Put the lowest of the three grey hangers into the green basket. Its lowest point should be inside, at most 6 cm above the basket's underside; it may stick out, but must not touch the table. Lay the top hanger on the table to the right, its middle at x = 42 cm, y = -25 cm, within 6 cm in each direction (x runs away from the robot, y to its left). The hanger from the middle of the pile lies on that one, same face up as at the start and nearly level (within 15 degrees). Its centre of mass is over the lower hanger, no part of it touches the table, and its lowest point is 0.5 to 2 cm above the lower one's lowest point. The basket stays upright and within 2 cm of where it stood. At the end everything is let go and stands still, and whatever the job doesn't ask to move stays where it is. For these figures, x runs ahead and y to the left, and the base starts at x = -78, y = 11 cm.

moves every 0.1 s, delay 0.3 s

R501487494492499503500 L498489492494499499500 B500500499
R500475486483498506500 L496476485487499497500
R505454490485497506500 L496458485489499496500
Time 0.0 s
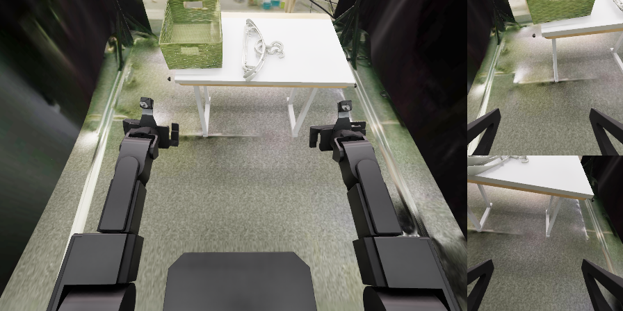C560 R576629352508552585599485500099e582605234 L444628354494553585599514498100e435605237

R509446494487498505500 L491455486491498497500
R507448494486498505500 L489455488491498497500
R504452492485497506500 L490456488490498497500
R505454492485498506500 L491456488490498497500
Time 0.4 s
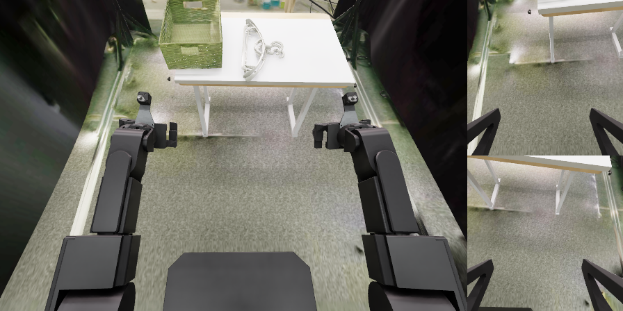C560 R575623345500574567600495505099e585604236 L444624347496571571600509497100e435605237

R507455492485498506500 L491457487490498497500
R505470497493499503500e587446523 L491458487490498497500
R519489495497496488500e564457510 L490459486490498497500e363408542
R497501496498497498500 L482474489493504508500
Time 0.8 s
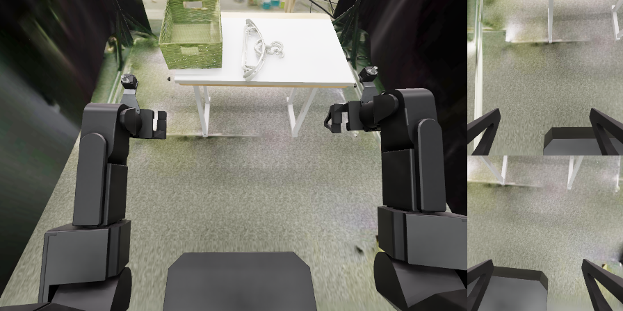C560 R574608340485588546599513507099e591599246 L442611340498585553600504498100e429601243

R486503497499497501500 L491486493497504507500e451456516
R492499499 L506499495e492491503
R492498499 L509504495499503499500
R493499499 L503499498
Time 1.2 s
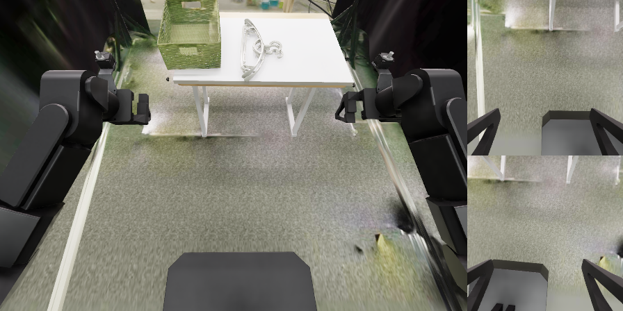C560 R579603340490590542599508507099e612586251 L437599337498589545600501502100e400582253

R493499500 L502499498
R495500500 L502499498
R497500500 L501499498
hold
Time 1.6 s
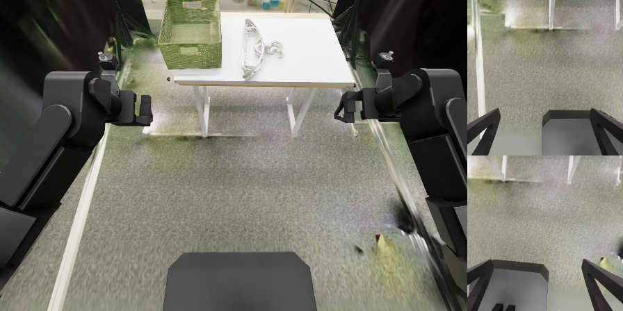C560 R578602340489590542599508508099e612587251 L439599336499590544600501501100e398581254

hold
hold
hold
B505500500
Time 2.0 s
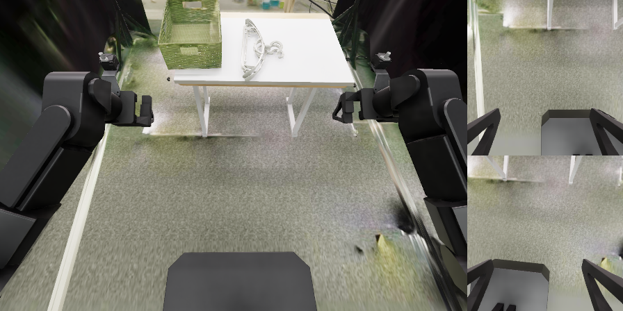C560 R577602340489590542599509508099e611587251 L440599336500590544600500500100e398581254

B510499500
B515499500
B519499500
B521498500
B521498500
B521498500
B521498500
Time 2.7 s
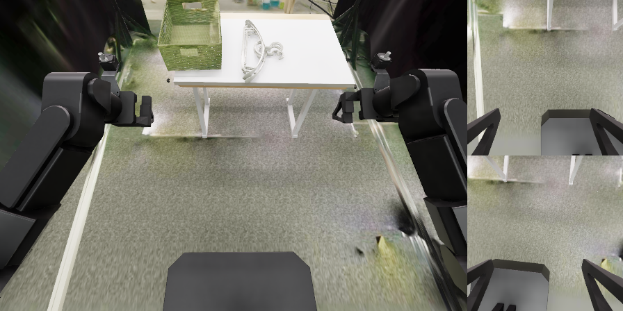C560 R575603337489590542599509508099e609588249 L437600333500590544600500500100e395582252

B521498500
B521497500
B521497500
B521497500
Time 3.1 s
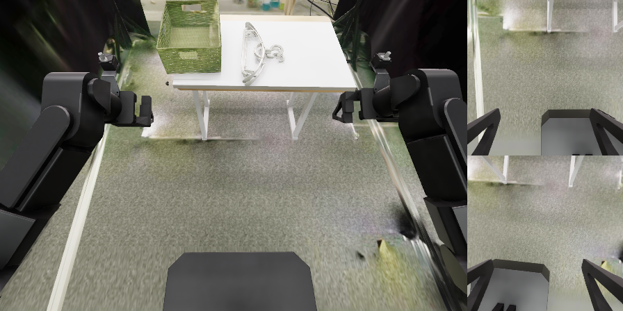C560 R579603340488590542599509509099e614587252 L441600335499590544600500501100e400581253

B521497500
B521498500
B521498500
B521498500
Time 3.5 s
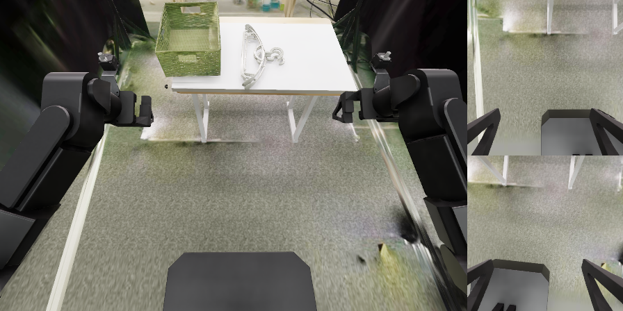C560 R578603341488590542599509510099e613588253 L440600334499590544600500502100e400582252

B521498500
B521498500
B521498500
B521497500
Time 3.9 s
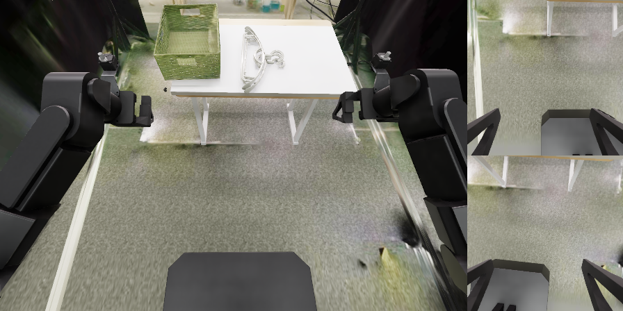C561 R575603339488590542599509509099e610588251 L437600334499590544600500501100e396582252

B520497500
B520497500
B521498500
B521498500
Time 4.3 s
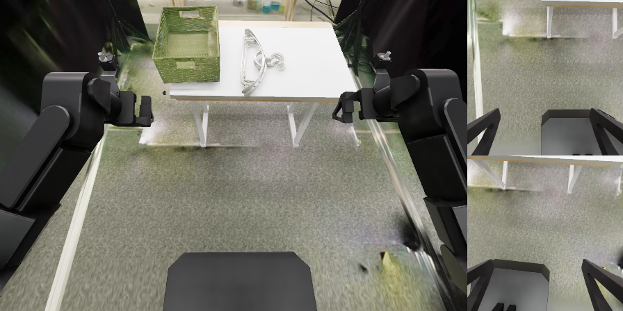C560 R574599335488590542599509509099e609583247 L436596330499590544600500501100e396577248

B521498500
B521498500
B521498500
B521498500
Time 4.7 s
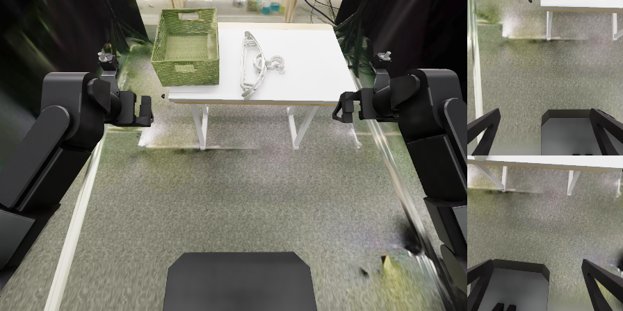C560 R575600343488590542599509509099e610584255 L437597338499590544600500501100e396578256

B521497500
B521497500
B521497500
B521498500
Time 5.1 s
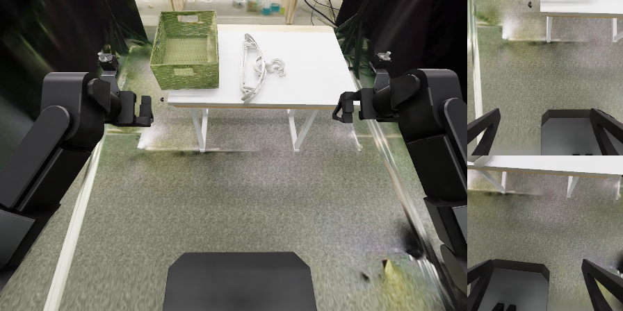C560 R576604339488590542599509509099e610588250 L438601334500590544600500500100e397582252

B521498500
B521498500
B521498500
B521497500
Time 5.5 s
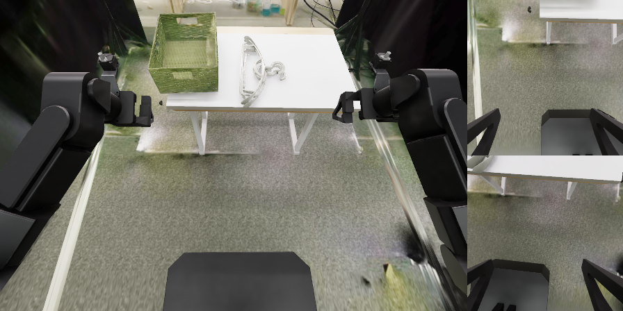C560 R580604340488590542599509510099e616588252 L442601334499590544600500501100e402582251

B521497500
B521497500
B521498500
B521498500
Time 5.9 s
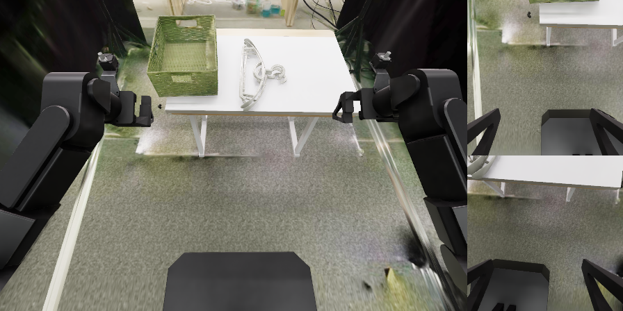C560 R576602340488590542599509509099e610586252 L438599335499590544600500501100e397580253

B521498500
B521498500
B520498500
B520498500
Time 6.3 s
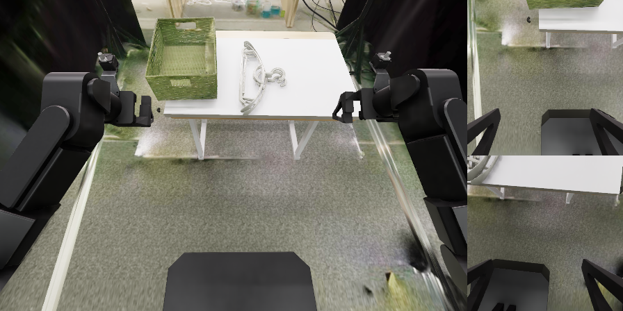C560 R574603339488590542599509509099e609587251 L436600334499590544600500501100e395581252

B520497500
B521497500
B521497500
B521498500
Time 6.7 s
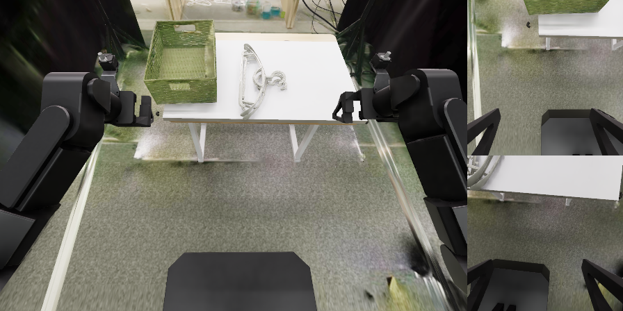C561 R576602338488590542599509509099e611587250 L438599333499590544600500501100e398581251

B521498500
B521498500
B521498500
B521497500
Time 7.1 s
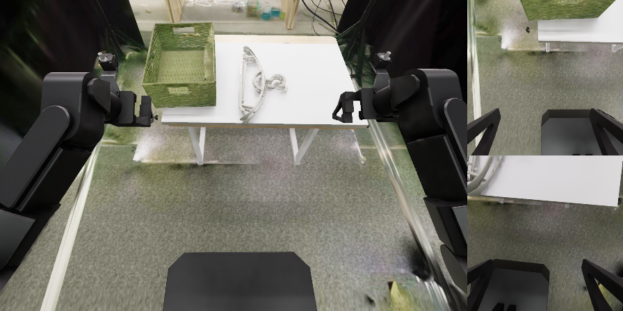C560 R575602339488590542599509510099e610587251 L437599332499590544600500502100e397581250

B521497500
B521497500
B521498500
B521498500
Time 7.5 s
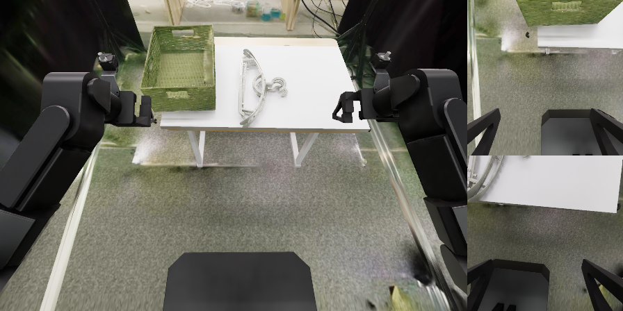C560 R576602341488590542599509509099e611586252 L438599335499590544600500501100e398580253

B521498500
B521498500
B521498500
B521498500
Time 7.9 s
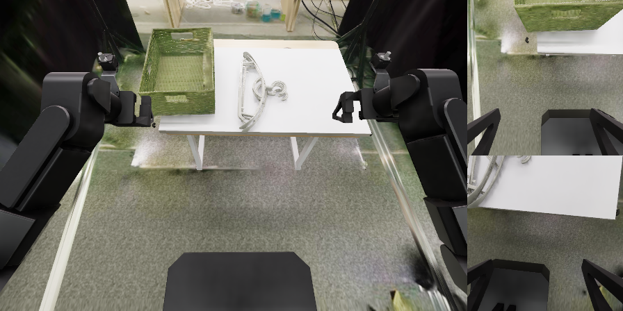C560 R577603338488590542599509509099e612587250 L439600332499590544600500501100e398581251

B521498500
B521497500
B521497500
B521497500
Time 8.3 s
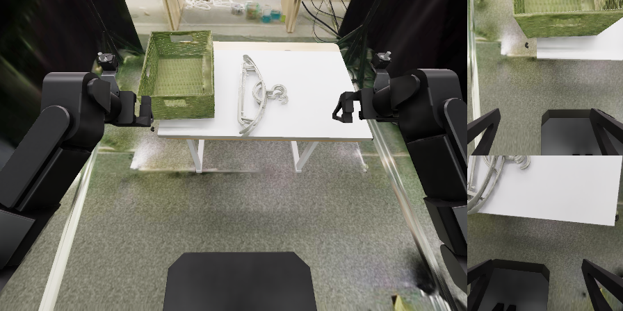C559 R577601338489590542599509508099e610586249 L438598335500590544600500499100e397580253

B521497500
B521498500
B521498500
B520498500
